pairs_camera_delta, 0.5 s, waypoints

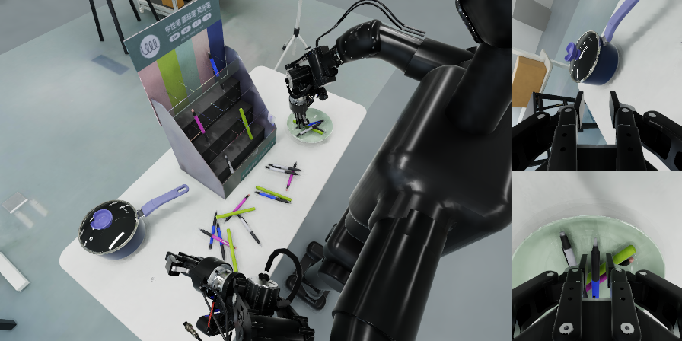R 183 -193 1110, 16 43 89, -32 -83 46, 23. L -194 209 647, -76 -10 65, 61 28 75, 31. Camera 860, 0 -55 -84

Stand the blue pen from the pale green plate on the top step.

R: position x=+0 y=+7 z=+12 rotation rx=+0.3 ry=+0.2 rz=-0.1 grip=-1 | L: position x=+0 y=+0 z=+0 rotation rx=+0.1 ry=+0.0 rz=+0.1 grip=-1
